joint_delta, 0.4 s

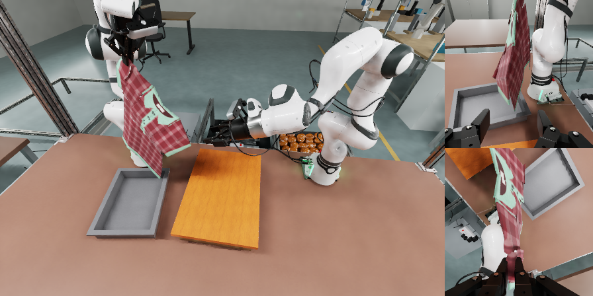R joints -1 -12 38 -60 -2 30 -26, 185 -335 688, -18 -33 -93, 87 -49 0, 12. L joints -43 -13 -17 -129 -81 140 96, 230 -69 437, -19 -87 -46, -98 19 3, 64. Camera 825 57 937, -73 -9 -68, -13 99 0

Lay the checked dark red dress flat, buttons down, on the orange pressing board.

R500500500500500500500489 L474608491561398538616495
